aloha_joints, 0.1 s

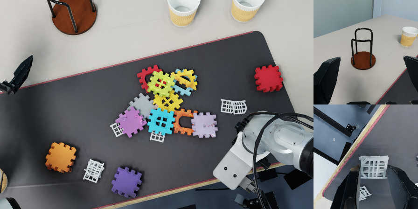R joints -100 -88 116 -21 2 -1 58, 218 -209 47, -1 0 -100, 78 63 -1, 30. L joints -63 37 7 54 -14 10 -58, 460 193 185, 77 -62 -15, -63 -78 0, 82. Camera 58 1 929, 32 -6 -95, -19 -98 0
[-1.092, 0.646, 0.115, 0.934, -0.239, 0.180, -1.007, 1.00, -1.752, -1.528, 2.023, -0.371, 0.039, -0.009, 1.007, 0.37]

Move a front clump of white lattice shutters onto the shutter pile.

[-1.092, 0.646, 0.115, 0.934, -0.239, 0.180, -1.007, 1.00, -1.781, -1.395, 1.979, -0.463, 0.109, 0.171, 1.031, 0.32]
